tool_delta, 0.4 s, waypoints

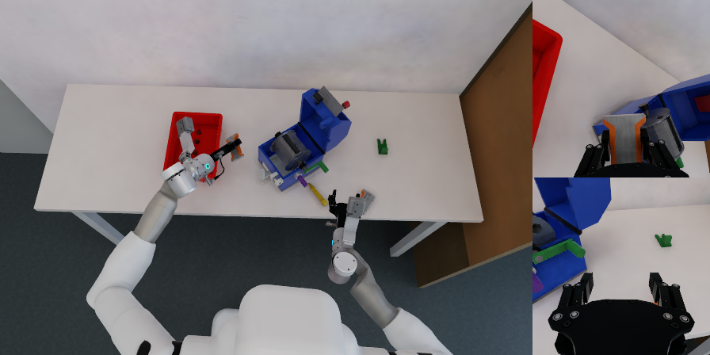R 252 1134 435, 18 34 92, 98 -1 -19, 63. L -91 1082 581, 48 54 69, 69 -72 7, 34. Camera 1267, 1 92 40, 100 -1 0

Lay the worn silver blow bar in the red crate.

R407531493458500516501 L551423473544482544466
